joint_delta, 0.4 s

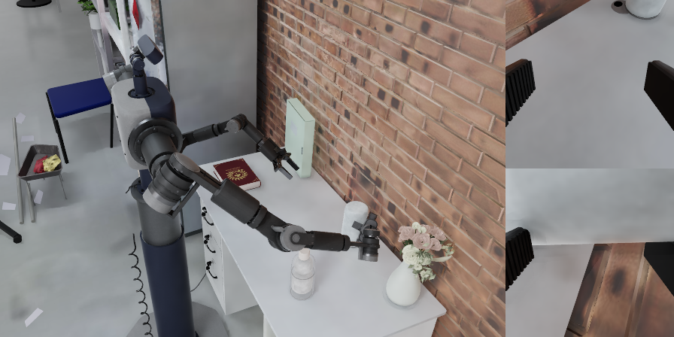R joints -41 62 61 -29 94 64 -160, 747 -343 85, 43 65 -63, 59 32 74, 73. L joints -104 -99 128 -99 -11 64 5, 611 20 154, 52 -60 -60, -72 -69 6, 75. Camera -204 -1516 1366, 31 77 -56, 93 -37 0

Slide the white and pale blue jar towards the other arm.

R396459503274465458640502 L526448595628584310464499
